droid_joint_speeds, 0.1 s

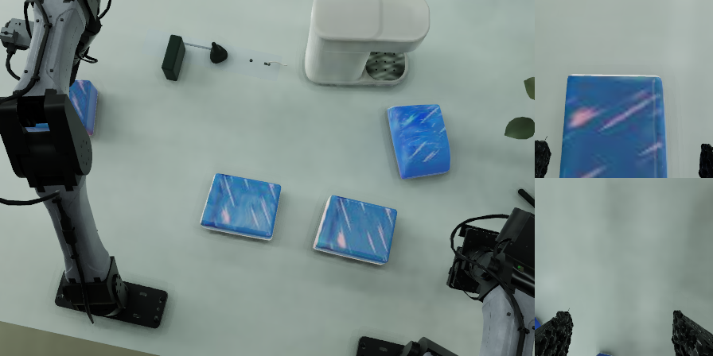R joints -16 68 37 -45 -6 75, 217 -326 67, 26 3 -96, -97 3 -26, 63. L joints 15 131 114 -84 -37 -83, 364 486 109, -31 55 -78, 95 15 -27, 93. Camera 57 -2 1072, 21 5 -98, 22 -98 0

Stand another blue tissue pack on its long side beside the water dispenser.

[0.00, 0.00, 0.00, 0.00, -0.01, 0.00, 0.34, 0.03, -0.04, -0.38, 0.41, -0.01, 0.02, 0.00]
